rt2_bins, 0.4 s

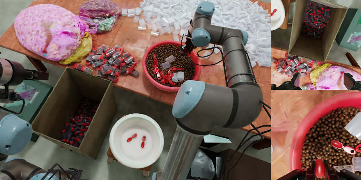R 738 -297 138, -1 0 -100, -53 84 0, 19. L 377 357 407, 45 -1 -89, 0 100 -1, 88. Camera 51 -22 1014, 44 1 -90, 6 -100 2

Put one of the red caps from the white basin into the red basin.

0 128 128 110 128 128 128 255 128 128 128 128 128 128 0
